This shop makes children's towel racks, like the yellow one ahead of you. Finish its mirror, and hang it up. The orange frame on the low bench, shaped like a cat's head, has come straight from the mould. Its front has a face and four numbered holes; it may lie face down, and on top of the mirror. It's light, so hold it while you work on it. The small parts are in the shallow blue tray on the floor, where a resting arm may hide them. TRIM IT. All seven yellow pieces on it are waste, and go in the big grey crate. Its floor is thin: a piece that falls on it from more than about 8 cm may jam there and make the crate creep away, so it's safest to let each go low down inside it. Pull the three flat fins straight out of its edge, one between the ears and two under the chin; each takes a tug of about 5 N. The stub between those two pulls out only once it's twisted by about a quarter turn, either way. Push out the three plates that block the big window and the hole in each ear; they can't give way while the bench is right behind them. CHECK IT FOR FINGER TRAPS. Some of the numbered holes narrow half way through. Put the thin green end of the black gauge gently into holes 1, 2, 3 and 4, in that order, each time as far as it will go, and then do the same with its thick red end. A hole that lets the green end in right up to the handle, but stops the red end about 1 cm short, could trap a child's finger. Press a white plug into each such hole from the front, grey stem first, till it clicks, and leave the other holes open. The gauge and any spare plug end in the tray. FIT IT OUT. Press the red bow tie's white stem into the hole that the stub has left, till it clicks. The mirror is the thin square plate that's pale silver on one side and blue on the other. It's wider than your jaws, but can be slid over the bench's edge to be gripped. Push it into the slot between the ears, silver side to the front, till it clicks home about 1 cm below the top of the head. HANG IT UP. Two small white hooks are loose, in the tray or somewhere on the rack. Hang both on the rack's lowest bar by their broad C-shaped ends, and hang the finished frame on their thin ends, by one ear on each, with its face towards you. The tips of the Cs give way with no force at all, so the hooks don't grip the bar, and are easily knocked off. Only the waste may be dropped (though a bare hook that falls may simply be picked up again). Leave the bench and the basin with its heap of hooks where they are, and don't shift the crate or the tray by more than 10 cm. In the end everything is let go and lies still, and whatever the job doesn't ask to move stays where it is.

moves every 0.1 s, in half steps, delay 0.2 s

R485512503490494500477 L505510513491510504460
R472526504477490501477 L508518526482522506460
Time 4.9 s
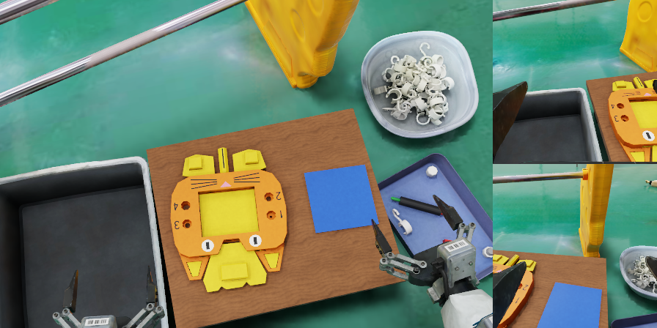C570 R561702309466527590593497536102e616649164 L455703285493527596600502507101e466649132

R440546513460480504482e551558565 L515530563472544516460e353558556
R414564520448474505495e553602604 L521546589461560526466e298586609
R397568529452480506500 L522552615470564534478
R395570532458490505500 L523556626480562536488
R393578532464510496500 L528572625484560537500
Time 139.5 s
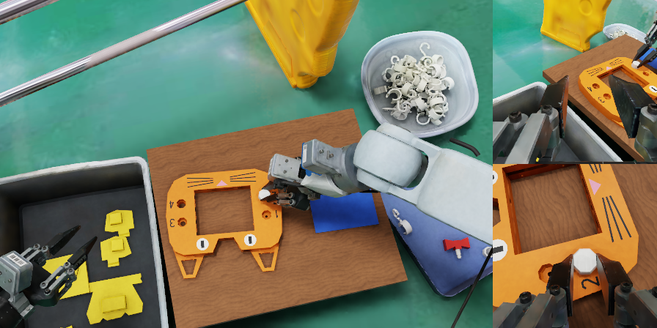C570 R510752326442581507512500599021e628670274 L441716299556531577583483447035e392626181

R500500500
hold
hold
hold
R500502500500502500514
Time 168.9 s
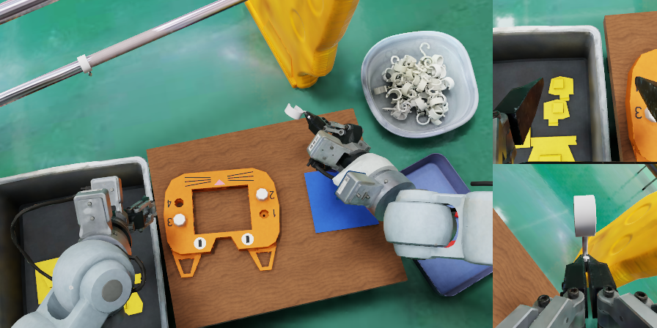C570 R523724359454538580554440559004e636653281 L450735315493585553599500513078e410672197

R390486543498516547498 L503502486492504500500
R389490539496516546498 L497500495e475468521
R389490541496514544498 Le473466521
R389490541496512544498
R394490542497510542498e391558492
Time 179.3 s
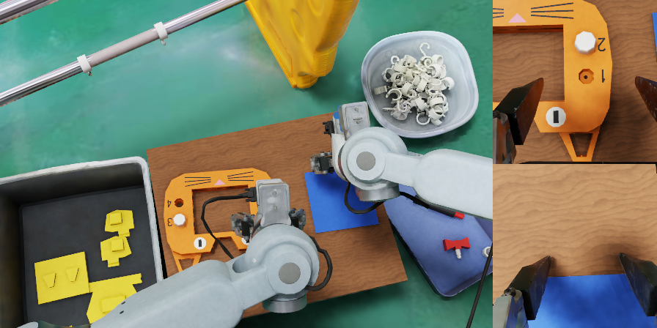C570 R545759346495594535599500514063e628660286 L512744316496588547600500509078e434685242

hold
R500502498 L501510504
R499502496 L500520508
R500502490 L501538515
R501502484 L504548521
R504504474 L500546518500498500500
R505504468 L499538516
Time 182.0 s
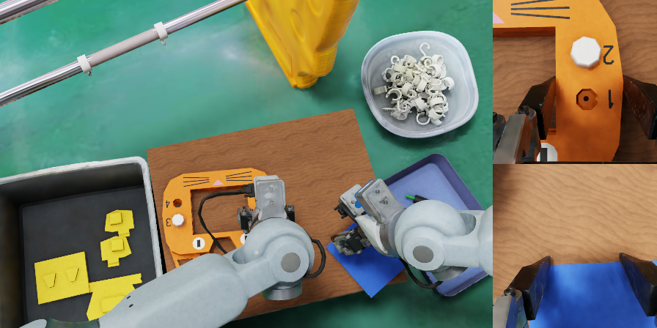C570 R549759311477593527576500565063e645645277 L512756322495588547600500510055e436685242

R512502482 Le498494510
R510504482
R510504484
R505502485
R507502485e501488506
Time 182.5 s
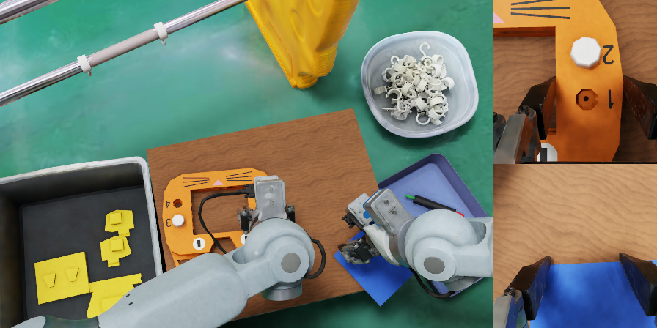C570 R552759308477594527575500566063e646642277 L512756321496588547600500510055e435684243

R507502487e501486506
R506504489
R501502494
R501502496
R501502496
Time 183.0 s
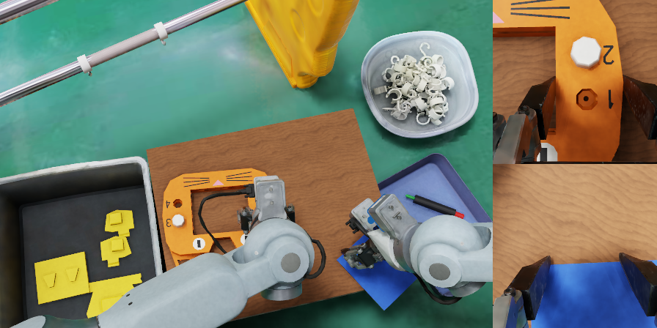C570 R553759307477594527575500566063e647640277 L512756321496588547600500510055e435684243

R501502494
R501502494
R501502496
R501502496
R501502496
R501502496
R501502496
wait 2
R498492500
R495482503
R499468504508490502460
R503456507519482506460
R520466482529468508470
R532478464537458510489
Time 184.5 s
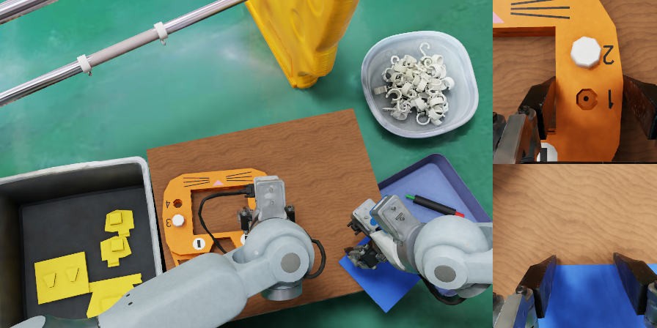C570 R554754306474592529570497571033e650636274 L512756321496588547600500510055e435684243

R547494447539458507500
R546496449542458505500
R546498449544460504500
R551498456547464500500
R549500455549466501500
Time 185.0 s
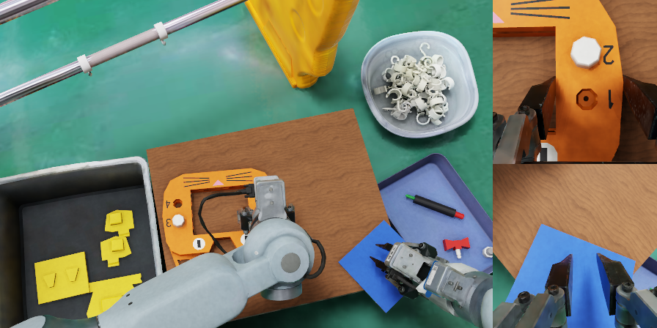C570 R562749297452573548539468586023e657627263 L512756321496588547600500510055e435684243

R548502457551466501500
R546510457552468497500
R544516459554470496500
R540520460557474494500
R542524458559478494500
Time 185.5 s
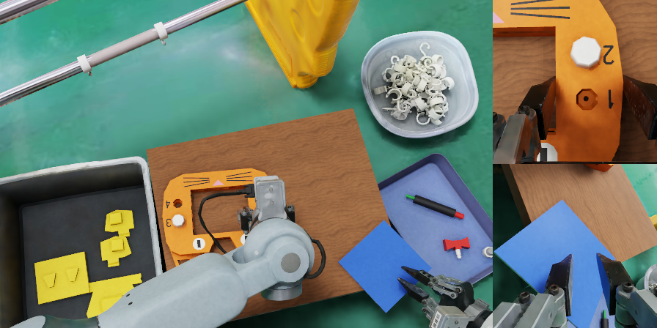C570 R572748287435546561515429569023e656634261 L512756321496588547600500510055e435684243

R535526461561480495500
R532530466561482493500e465602462
R522538482561488491500e478594407
R521544498561494493500
R521536509546500494500
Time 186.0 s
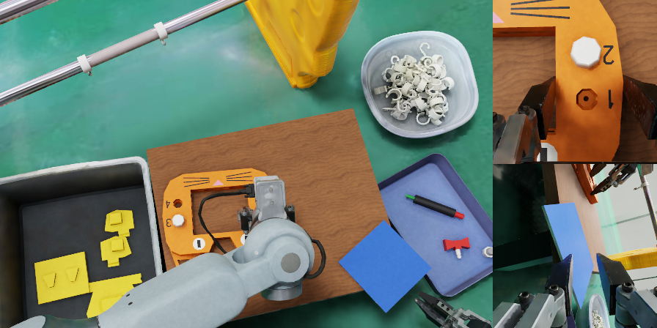C570 R578753279425514565503403524023e649656255 L512756321496588547600500510055e435684243

R526530512536502494500e470558358
R530520511522504495500e479534407
R528510512509508496500
R514502509
R501498504
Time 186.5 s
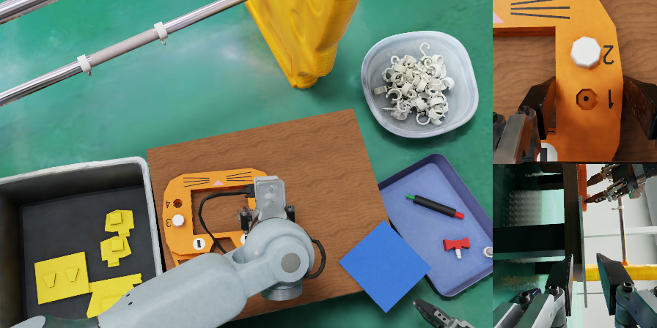C570 R581759279425501566499400501023e644668232 L512756321496588547600500510055e435684243

R499496504
R499496504
R499496506
R499496506
R499496506
R499496506
R499496506
R499496504
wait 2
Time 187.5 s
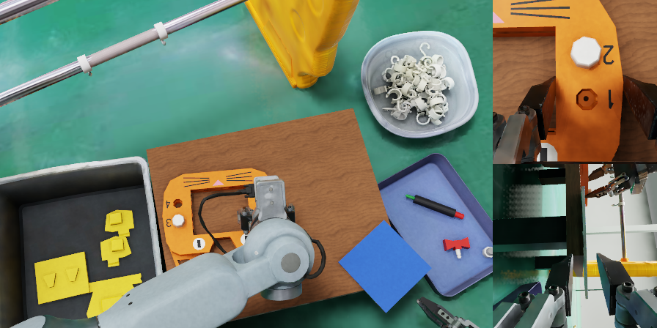C570 R581759280425501566500400500023e644668231 L512756321496588547600500510055e435684243

hold
R492498508
R482498515
R487498513
R489498512
R489500512e501500486
R487500513e500500484
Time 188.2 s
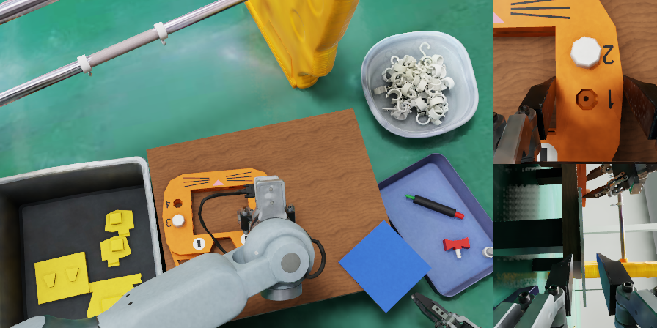C570 R578758282425500566500400500023e644668231 L512756321496588547600500510055e435684243

R491500512
R490500508
R489500506
R488500508
R492500507500498500478e499500487
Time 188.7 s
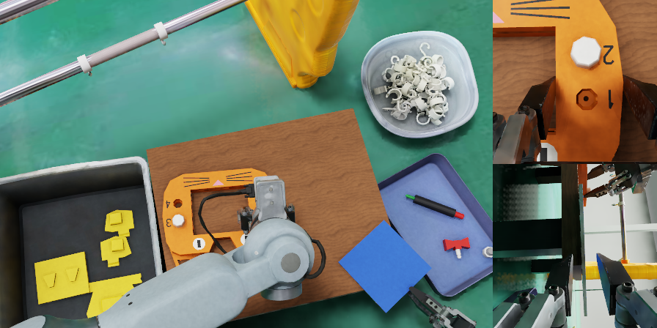C570 R576758284425500567500400500023e644669229 L512756321496588547600500510055e435684243

R497500503500498500478e499500487
R504502501500502500487
hold
hold
hold
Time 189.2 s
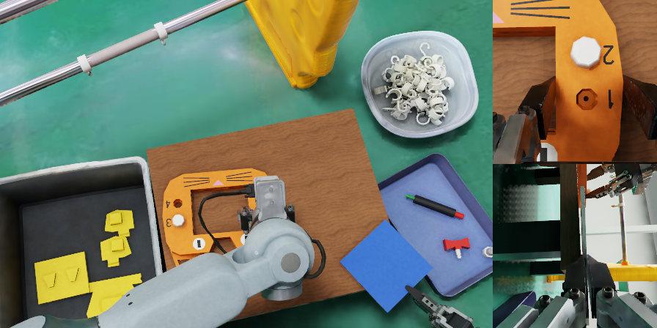C570 R575758285425500566500400500003e644668228 L512756321496588547600500510055e435684243

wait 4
R500492500 L500492500
R500486500 L500482500
R499470504497498497498 L500462502
R496456507495498495498 L494444507
R492434519488498489498e561406513 L489438512504488493490
R482426525481498484498e567380529 L482444515505480485490
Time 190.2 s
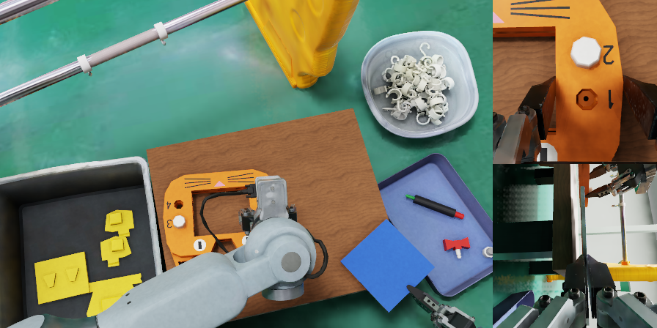C570 R575753286425503566498400502003e649660230 L512751320496589546600500509055e434684243

R477412532470500485498 L474452515507472479490
R469410530461500491498 L471458512506466475490
R460414522454504502498 L471460512506464471490
R459422518448510511498 L470458514508464471490
R459434509445514519498 L468460513508464473490
